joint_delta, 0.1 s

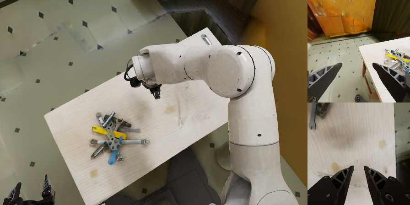R joints 27 -67 -68 -83 74 31 31, 472 -244 91, 7 -9 -99, 96 -27 9, 28. L joints 116 -80 -123 -135 5 49 -50, 363 298 168, 81 -22 -55, -28 -96 -3, 82. Camera 158 -44 972, 28 -17 -95, -53 -85 0

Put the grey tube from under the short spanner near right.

R487426526519457452555501
